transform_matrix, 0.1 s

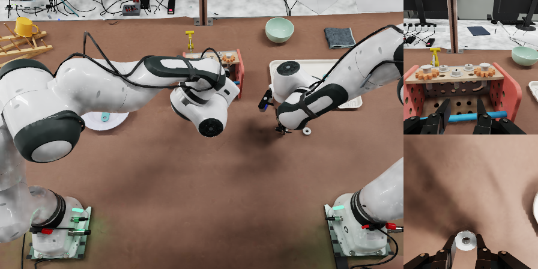R 339 -323 19, -9 -18 -98, 87 -49 1, 32. L 473 -46 191, 87 -9 -48, -8 -100 4, 39. Camera -188 -2 1049, 44 2 -90, -1 -100 -2
right matrix: 0.483 0.871 -0.094 0.339 0.851 -0.492 -0.183 -0.323 -0.206 0.008 -0.979 0.019; gripper: 0.032
left matrix: 0.485 -0.083 0.871 0.473 -0.003 -0.996 -0.094 -0.046 0.875 0.043 -0.483 0.191; gripper: 0.039

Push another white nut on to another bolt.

right matrix: 0.477 0.873 -0.100 0.338 0.854 -0.488 -0.182 -0.322 -0.207 0.001 -0.978 0.022; gripper: 0.000
left gripper: 0.041
